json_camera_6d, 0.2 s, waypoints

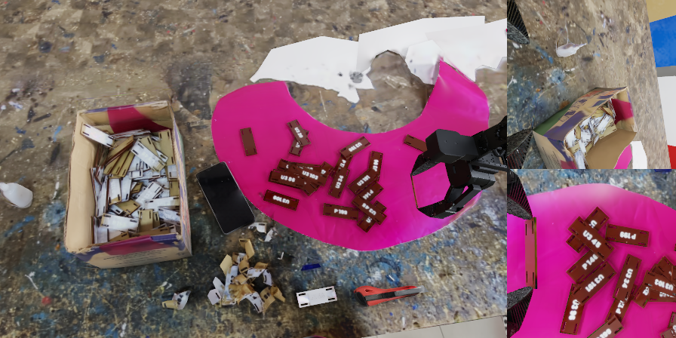R 355 54 756, -30 40 86, 3 -90 43, 79. L -477 184 485, 18 -45 87, 98 19 -11, 95. Camera 757, 0 -44 -90
{"right": {"position": [0.355, 0.054, 0.756], "rotation": [-0.952, -0.156, -0.263, 0.028, -0.902, 0.432], "gripper": 0.079}, "left": {"position": [-0.477, 0.184, 0.485], "rotation": [0.116, -0.873, -0.474, 0.976, 0.189, -0.109], "gripper": 0.095}}

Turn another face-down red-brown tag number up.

{"right": {"position": [0.361, 0.050, 0.760], "rotation": [-0.902, -0.278, -0.331, 0.117, -0.894, 0.433], "gripper": 0.068}, "left": {"position": [-0.477, 0.184, 0.485], "rotation": [0.116, -0.873, -0.474, 0.976, 0.189, -0.109], "gripper": 0.095}}
